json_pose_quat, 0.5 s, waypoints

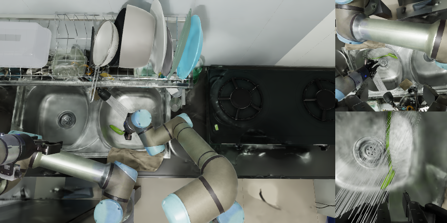R 381 223 28, 1 35 -94, -100 3 0, 25. L 265 411 458, 22 -17 -96, 21 97 -13, 87. Camera 179 29 1295, 23 -1 -97, 1 -100 2
{"right": {"position": [0.381, 0.223, 0.028], "rotation": [0.127, -0.685, 0.707, 0.125], "gripper": 0.025}, "left": {"position": [0.265, 0.411, 0.458], "rotation": [0.117, 0.096, 0.985, -0.077], "gripper": 0.087}}

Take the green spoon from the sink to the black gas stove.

{"right": {"position": [0.391, 0.232, -0.019], "rotation": [0.114, -0.737, 0.653, 0.132]}}
